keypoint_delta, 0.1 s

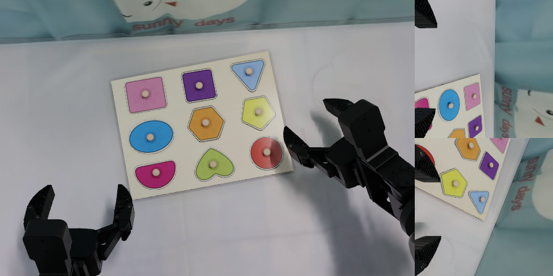R 171 891 194, -41 69 60, 82 -1 57, 76. L -193 859 80, 1 58 82, 100 -3 1, 105. Camera 952, 0 98 18, 100 0 0

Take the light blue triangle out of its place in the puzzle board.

R480500535507503489469503483
